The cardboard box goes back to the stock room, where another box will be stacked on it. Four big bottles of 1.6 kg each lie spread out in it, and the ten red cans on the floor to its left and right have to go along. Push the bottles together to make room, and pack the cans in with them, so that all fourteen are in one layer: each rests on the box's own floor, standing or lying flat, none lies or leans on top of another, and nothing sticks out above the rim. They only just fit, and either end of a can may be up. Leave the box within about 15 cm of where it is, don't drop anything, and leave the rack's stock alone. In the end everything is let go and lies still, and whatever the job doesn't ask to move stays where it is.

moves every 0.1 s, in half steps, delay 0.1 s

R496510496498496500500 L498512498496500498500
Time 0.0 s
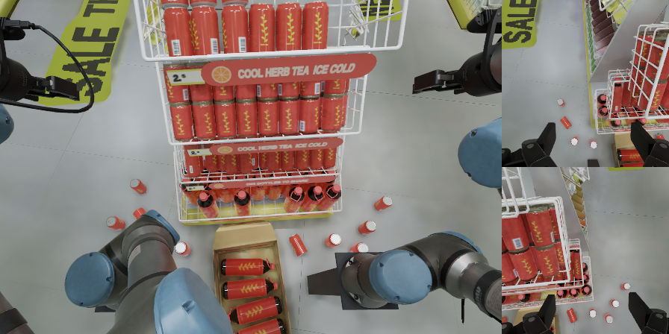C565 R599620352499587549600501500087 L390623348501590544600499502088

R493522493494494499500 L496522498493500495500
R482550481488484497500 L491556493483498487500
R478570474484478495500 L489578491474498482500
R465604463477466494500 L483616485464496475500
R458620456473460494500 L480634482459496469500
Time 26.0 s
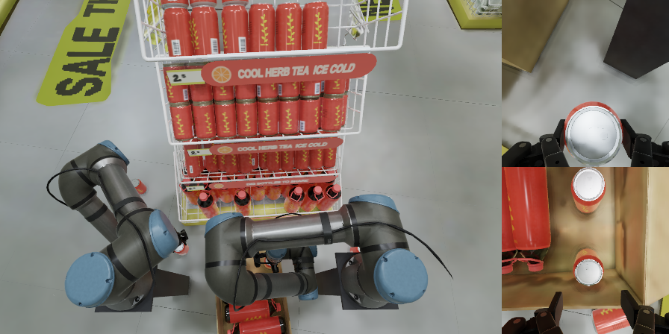C565 R524842285500600500488500599072 L408859299518594471414500449064

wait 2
R500500500498510502515
R500500498494518503515
R499500494488532505514 L500500496498506500490
R501500492484538503500 L499498492496514500490
R499500490478558506500 L496496482494530499490
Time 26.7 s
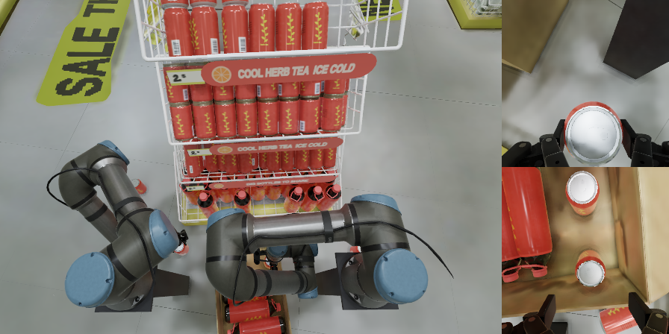C565 R524842285498600496501504600087 L408859298517594470413500450064

R499498488474570506500 L494496476494542499490
R499498486468582505500 L493496466490560497490
R499498486464584501500 L494496460488572497490
R499498486460584500500 L494500460488584497490
R501496486458584498500 L495506466490588497490
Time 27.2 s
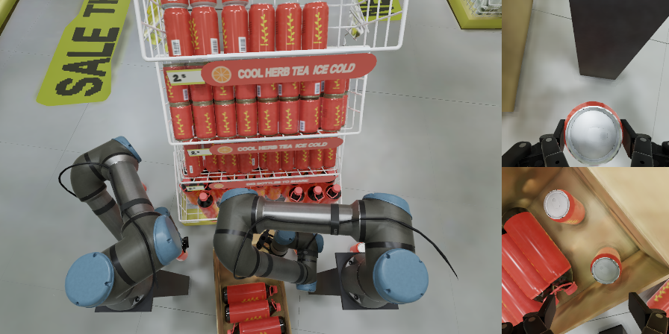C565 R523841282487596477555526579087 L406858292504591459401500490064

R503496486455580494500 L500516472488588495490
R503498488453580492500 L500522476486588495490
R503500490451576490500 L502528482486588497490
R507502491447576491500 L505530484488590499490
R512504497443572489500 L511530491488588501490
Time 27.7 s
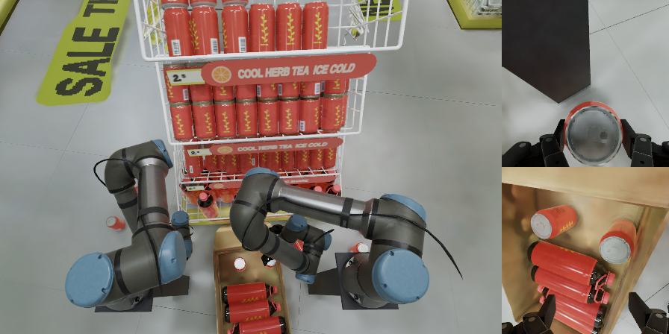C565 R523840279470585457589541519087 L406862286476587457417505556064

R516506499441570487500 L515526493486588503490
R527508508439564489500 L526516498484588503490
R537512513437564490500 L534510497484590503490
R563522529446560497500 L552496495486588503490
R582530539456556500500 L564486494490588505490
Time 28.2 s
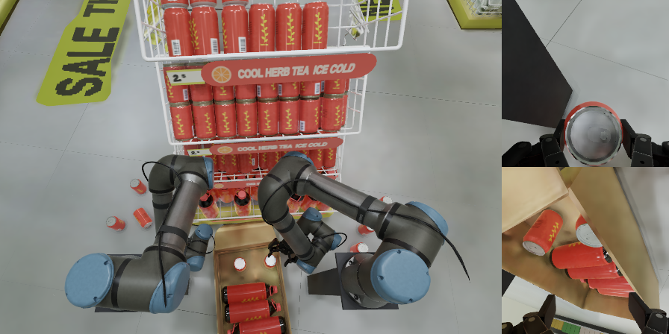C565 R529842281449564443585526454087 L412866285449582475473513595064

R615540548484546499500 L573460489496580502490
R631546549502540496500 L575440487500572500490
R648552541523530484500 L575406481504554496490
R650552537530524479500 L575384481504542496490
R653546531537514469500 L571366484503520492490
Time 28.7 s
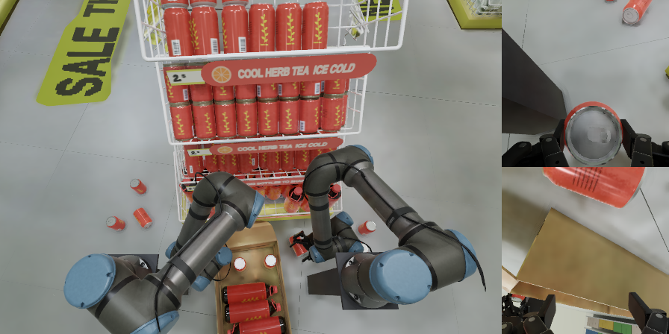C565 R556852291435564459565520427087 L428853282443582504528515595064

R655542528537510465500 L573364485503508492490
R659530524534504459500 L581382489507488483490
R661524522530502457500 L592400492510478477490
R662512520524496454500 L608438494511460469490
R662506518522494454500 L618460494511452467490
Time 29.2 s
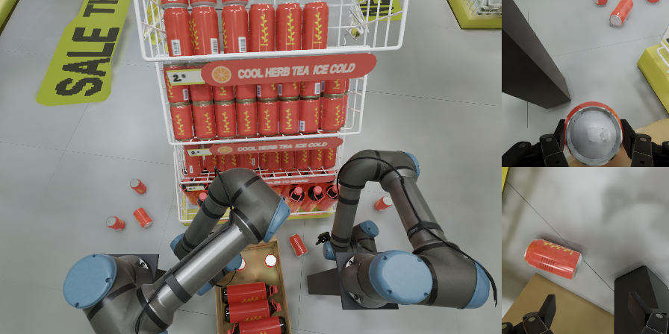C565 R592859297456588483568520429087 L446826279453588507527507596064

R664496518518490454500 L602496495508446473490
R664494516516488456500 L576512495504450482490
R658492516512484459500 L540520498501462494490
R652494515513480463500 L520514500502474500490
R626498513512478473500 L504508502500488502490
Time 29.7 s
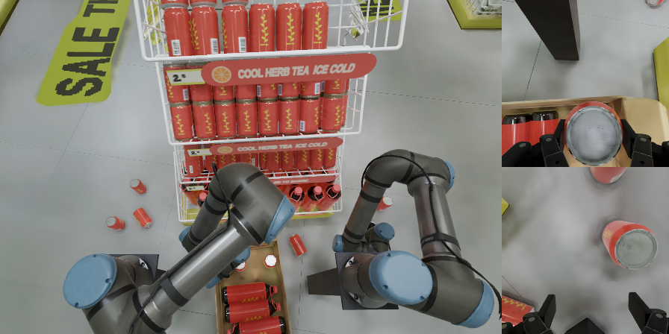C565 R629859300490599493578503438087 L464825278466594497492500600064

R603500511511476483500 L502504502
R557502507508480495500
R531502505506484501500
R506504503502492502500
R504502504
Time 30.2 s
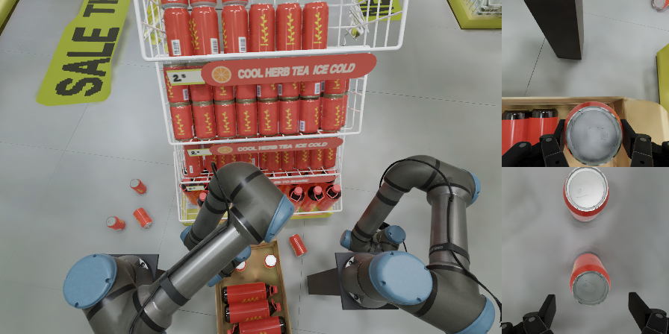C565 R646859302500600500587500451087 L464826278466594496488500599064

hold
hold
hold
R496514498 L504510500
R493526495 L508518497500502500490
R493552493 L508544497
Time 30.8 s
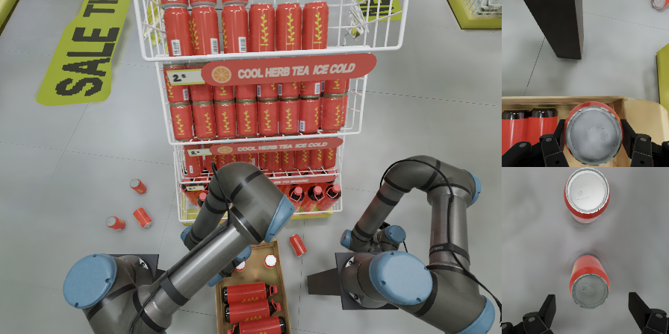C565 R646860302500600500587500451087 L465827278466594496488500599064

R495566494 L504562496
R498562496 L500582498
R498544496 L500584498
R498520496500500502488 L500588500
R498510496500500502488 L500588500
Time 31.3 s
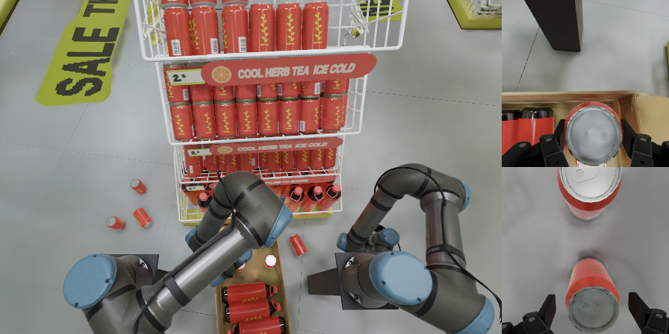C565 R646871302500600500587500451087 L466842278466594496489500599064

R498502496500500500460 L500588498
R500502498500500500469 L500588498
R500500498500500500471 L498576498
R498500498500500500481 L494566499
R498488498500500500481 L492554497
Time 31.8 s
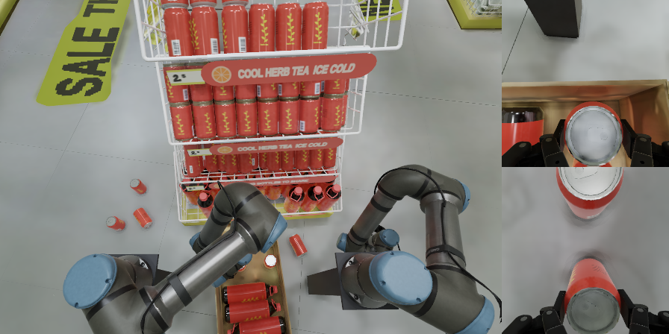C565 R645872301500600500587500451064 L466861278466594496489500599064

R498476498500500500481 L490550499
R500448496 L494536499
R502428500 L496526498
R502432500 L500512498
R500452502 L500504498
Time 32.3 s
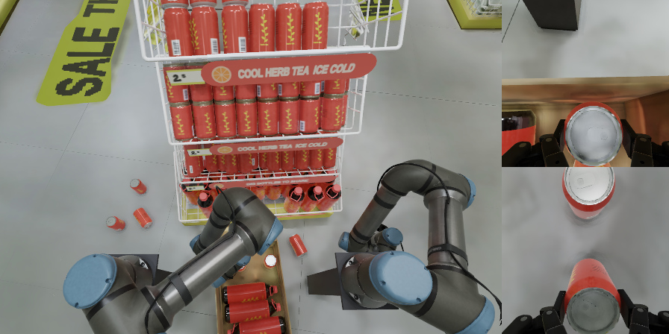C565 R645863301500600500587500452064 L464870278466594496489500599064

R500480502 L500500500500500500514
R500490500 L500500500500500500509
L500500500500500500509
hold
L500490500
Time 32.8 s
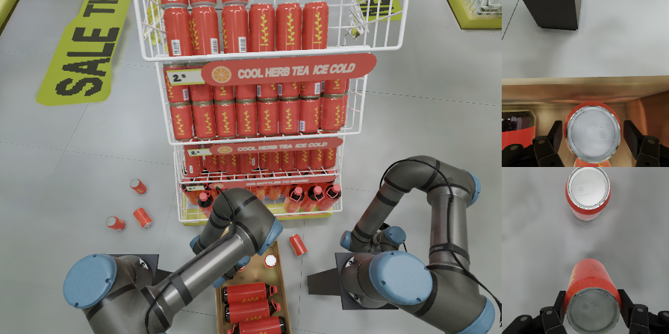C565 R645858301500600500587500452064 L464871278466594496489500599074

L500480500
L500454500
L502438502
L502414502
L502406502
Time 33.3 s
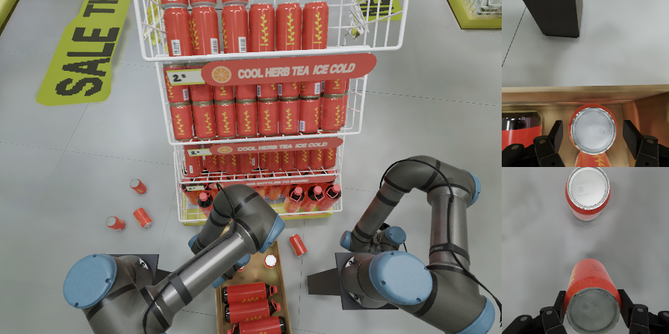C565 R645858301500600500587500451064 L464862277465594496489500599073

L502404502
L502412502
L502436502
L502456502
L502482502
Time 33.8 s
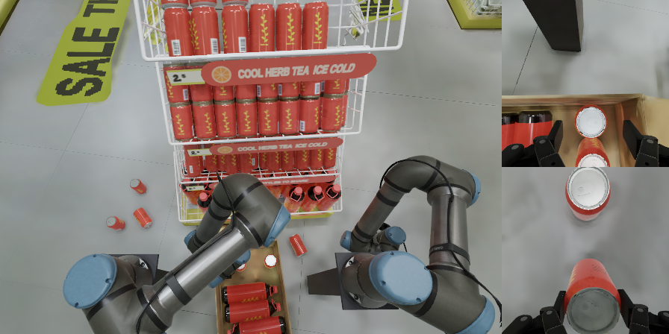C565 R645858301500600500587500451064 L464844277465594496489500599073

L502492502
hold
hold
R488502499498498502490 L494498503504494502515
R476504496496498504490 L486498503508488503515
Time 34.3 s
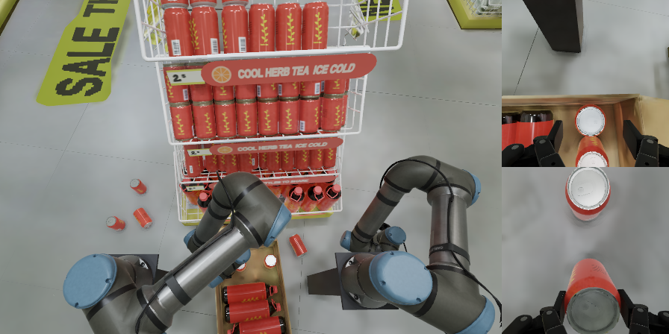C565 R645858301500600500587500452064 L464842278466594496488500599074

R441508489493494513490 L466498505515472509514
R416512479490490519490 L450498504521460512500
R377516469487484529490 L428498506532442517500
R356516465483482534490 L414498508540434519500
R338514460479482540490 L403500513546428522500
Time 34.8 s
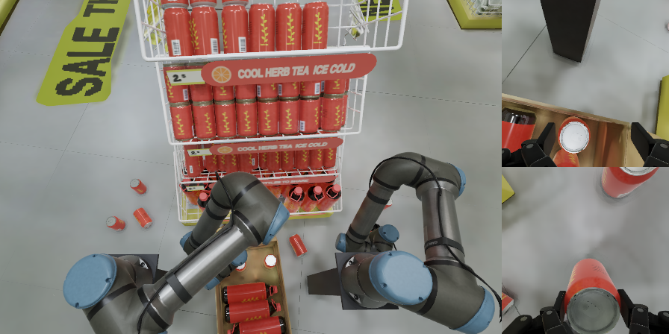C565 R628860298486599493590509458064 L454842280458591500461482590088

R336512460477480540490 L401500515550426522500
R334508459477478540490 L397506519556428523500
R336506458477474540490 L395512521558430525500
R336502460473466539490 L386520528561436529500
R338500462471460537490 L376524533561438533500
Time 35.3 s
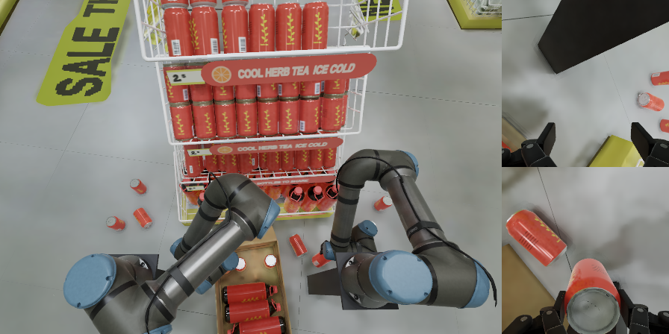C565 R591862290460587472590532470064 L432843284440580509429442541088

R356504463478446524490 L363528540559438537500
R376512459485436515490 L355530545554436539500
R412512458498424500490 L357520541547428530500
R432508460508418495490 L362512532544422520500
R459486466519412490490 L377496521545418504500
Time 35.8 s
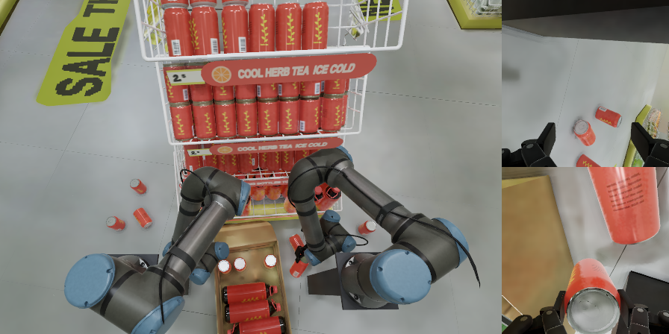C565 R562863282470577444590542509064 L401848294418557501444421475088

R467468473523410492490 L387490516544420496500
R480432484527414490490 L401482515541426484500
R483412493527418492490 L407482516536430477500
R474378504526424494490 L408492530538442475500
R463362509524428498490 L404502547542448476500
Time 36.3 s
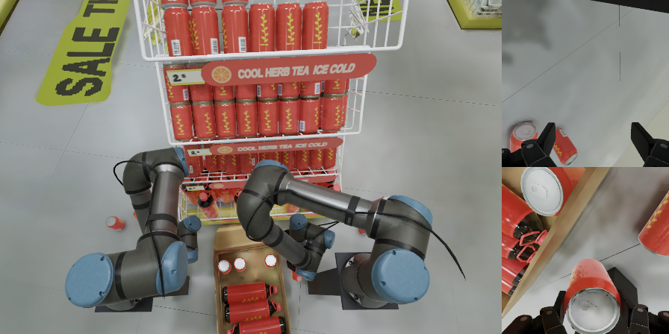C565 R556850277512588454564528571064 L376846298432568474470441425088

R433366512523442508490 L411518556553454487500
R413384512520450518490 L419524563562452497500
R375420513519458530490 L439530562569448506500
R355438513519458536490 L451532557571444508500
R342472512521460536490 L464530551571440506500
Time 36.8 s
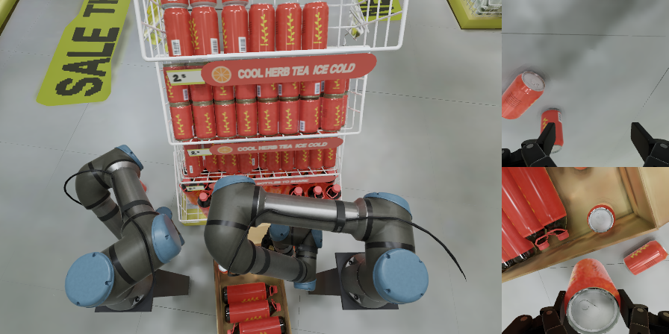C565 R536825280516596477525518595064 L358850312445582485502484401088

R348486511521462534490 L468530551571440506500
R374508509522466524490 L474528548570440502500
R398514507522470518490 L476528546570440500500
R442520503516476505490 L480526544570438496500
R466520503512482501490 L482526544570438494500
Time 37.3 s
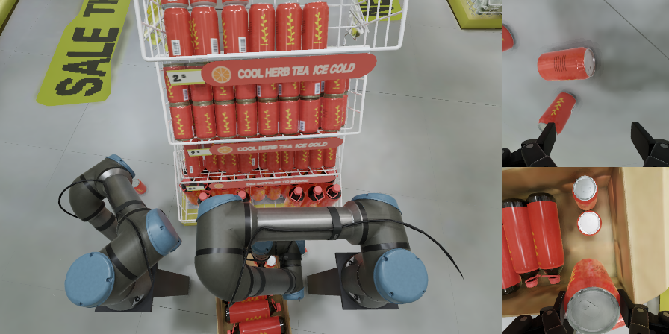C565 R508824283499600496495504600064 L351856323445583506547537420088

R490512501506490497490 L484526542572438492500
R496506500504496500490 L485526539571440490500
R504502500 L487526537571440486500
L489526535569440482500
L489526531568440478500
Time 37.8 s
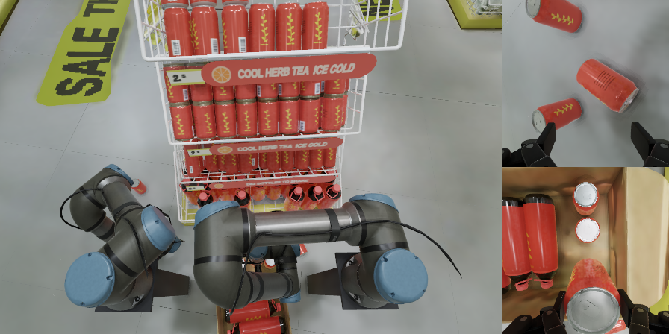C565 R505825283500600500489500599064 L347862333444579525577561480088

L491526529568440478500
L494526523566442476500
L496524518564444474500
L499520510554454477500
L499518506544462480500
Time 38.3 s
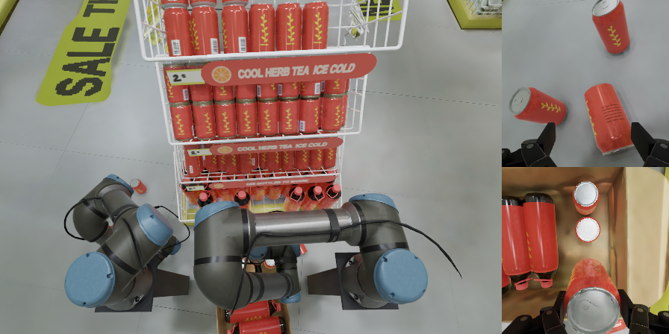C565 R505825283500600500489500599064 L345867339443572539580539545088

L502514502529474487500
L502510502521480488500
L502504500510490495500
L502502500504496498500
hold
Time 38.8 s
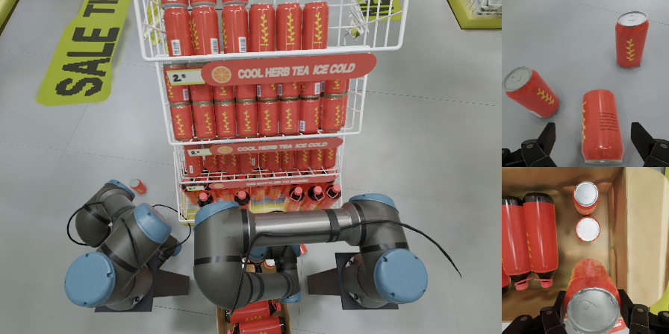C565 R505825283500600500489500599064 L345869339442569543573521565088

hold
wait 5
R494512501 L502512500
R490524501 L502522500
R490554501 L504546498
R496576500 L502562498
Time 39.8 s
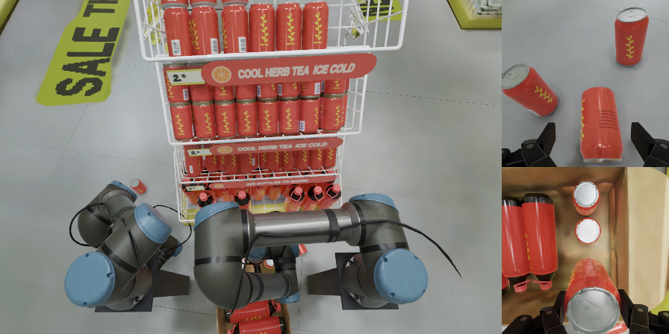C565 R504828283500600500489500599064 L345872339442569543573521565088

R500596500 L502572498
R500600500 L500570500
R498602500 L500552500
R498600500 L500538500
R500594500 L502518500500500498488
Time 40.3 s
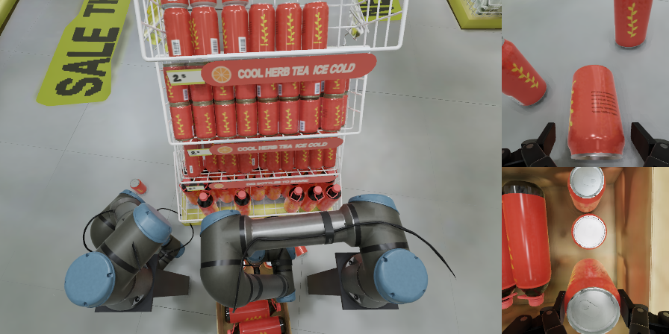C565 R504850283500600500489500599064 L345886339442569543573521565088

R500586502 L502510500500500498488
R500574500 L502502500500500498460
R500564500 L498500500500500500470
R500546500 L498500500502500500471
R500532500 L498500500502500500481
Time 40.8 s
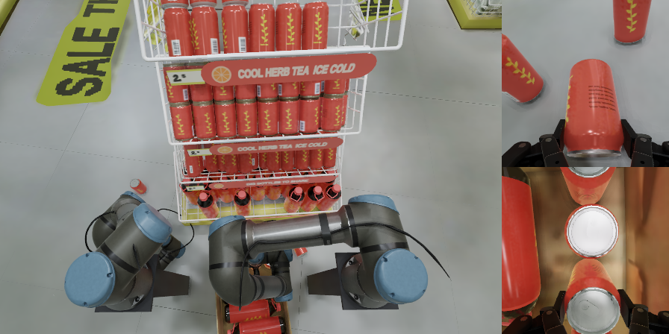C565 R504867283500600500489500599064 L346888339442569543573521565065

R498514500 L498490500500500500481
R500506500 L498480500500500500481
R498500500500498500514 L498454500
R498500500500498500509 L496434502
R498500500500500500509 L496420502
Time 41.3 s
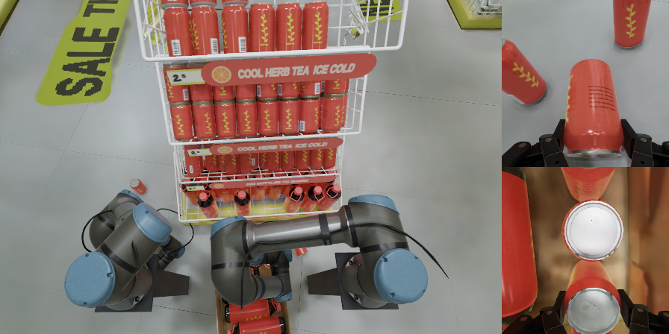C565 R504870283500600500489500599068 L346883339442569543573521565065

L494420503
R498490500 L496440502
R498480500 L496458502
R498456500 L496482502
R494440501 L496490502
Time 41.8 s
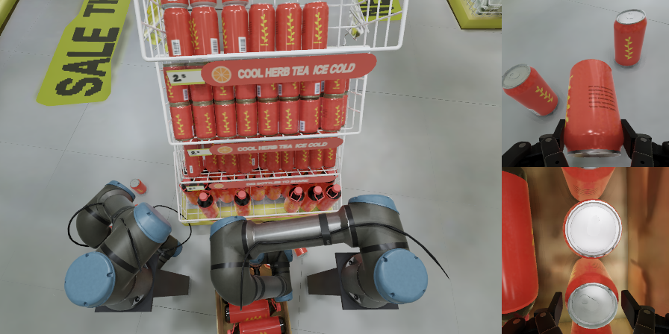C565 R504868283501600500489500599073 L346870339442569543573521565065

R496418500 L496498502
R494408501 L498498502
R496406500 L498498502
R494412501 L498498502
R496436500 L496498500
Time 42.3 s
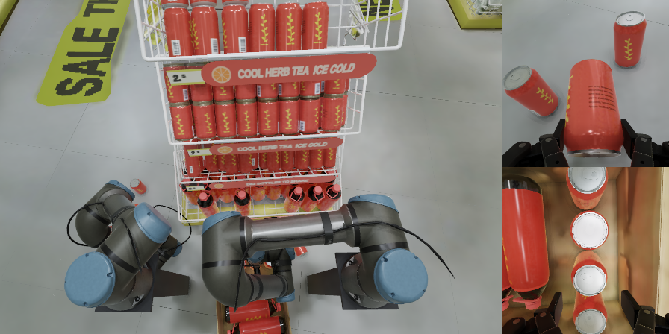C565 R504850283501600500489500599073 L346869339442569543573521565065

R496456500 L496498500
R496482500 L496498502
R496492500 L498498502
R496498500
hold
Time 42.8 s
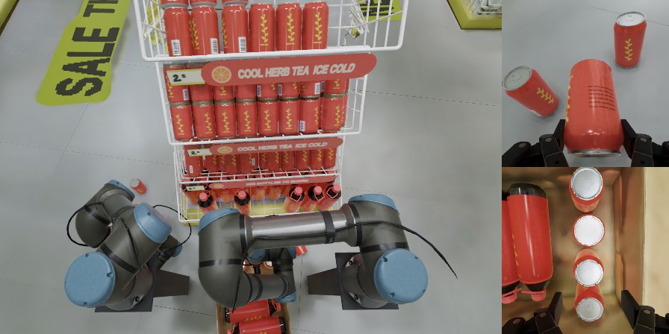C565 R504843283500600500489500599073 L346869339442569544573521565065

hold
hold
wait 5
R508500501498492500514 L504494498494500499490
R516500505498486498514 L508488495490502495490
R541502510494468497514 L521472488479506490490
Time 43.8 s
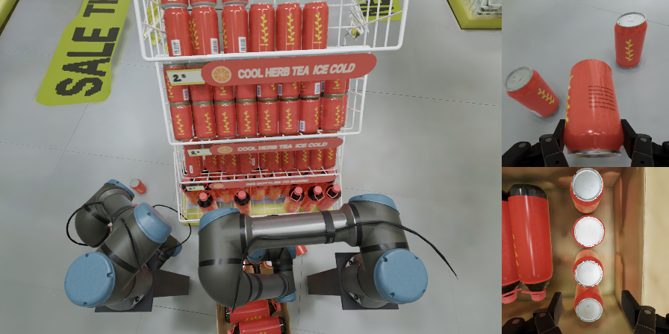C565 R504842283500600500487500599080 L346868339443570542573521564065

R562502515492456495500 L528460481471508485490
R592502522487436493500 L549428470452516476490
R607500525485424493500 L561408460441520467490
R621500529484414495500 L576384451434526462490
R623500529482410496500 L578380449436526461490
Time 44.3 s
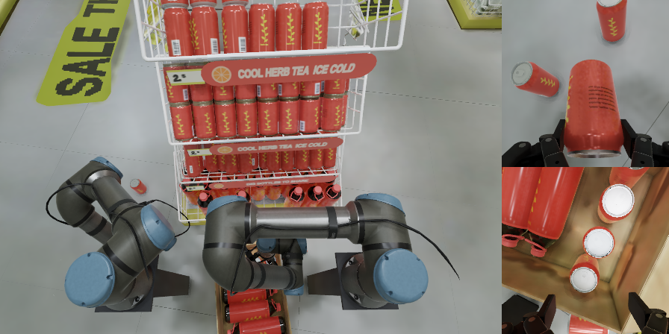C565 R521842287506600492445510583087 L356854332460589521584526548065

R625502529482410496500 L584374448442528463490
R625502527482410496500 L582374449449528464490
R621512525482410496500 L582372451455526468490
R617522526480410496500 L582372451459526469490
R604540523477412494500 L584372450463526471490
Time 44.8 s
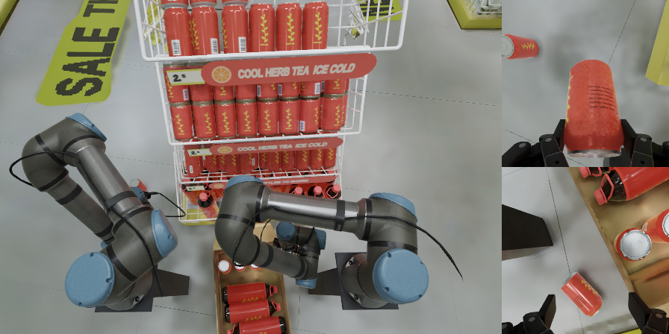C565 R548843294517598486405520525087 L374826321488598485597514520065

R594552522475416494500 L584374450467528473490
R574554518477430494500 L586374452470532475490
R564548514478442496500 L588376452474536476490
R541532510484462497500 L592378452478542478490
R531522505488474499500 L594382451480546480490
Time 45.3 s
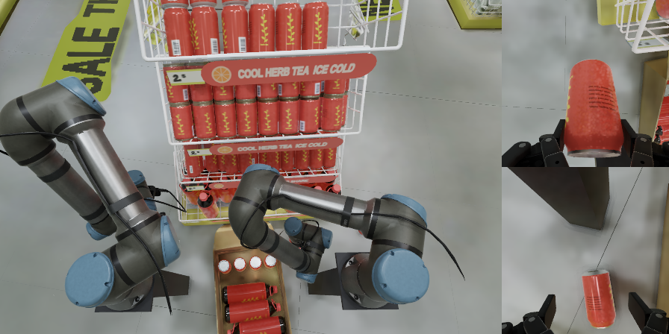C565 R566853298530594482409522466087 L394797310502593463600496494065

R514510503494490501500 L600390451484554483490
R508506499 L606396448489560487490
L607416444497572490490
L604434445501580492490
L593464442507586493490
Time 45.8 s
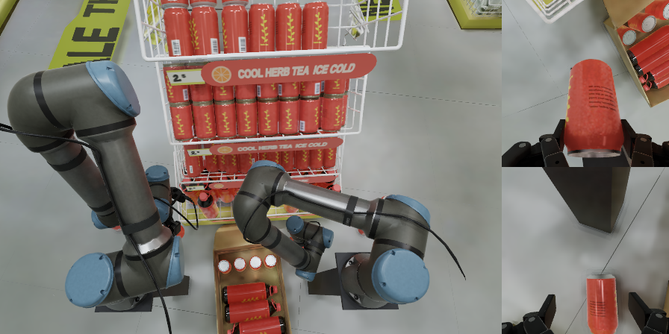C565 R569855299531593481412520458087 L417774298492589456585483451065

L585480444511588493490
L577496443513590493490
L575500445515590493490
L572504447518590494490
L570504450518588494490
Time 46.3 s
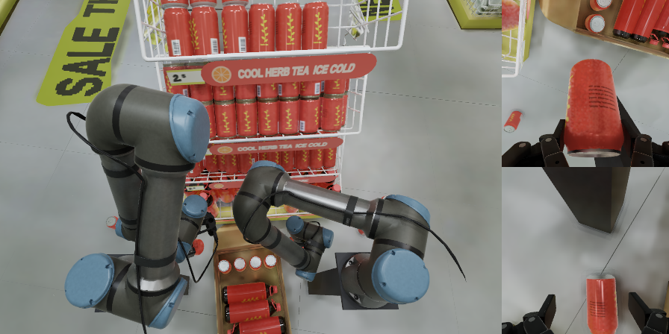C565 R569855299531593480412520458087 L436770286473594479532488406065

L568512456516590497490
L569518460516588501490
L575530463516590503490
L581538465516590505490
L592558468517590509490
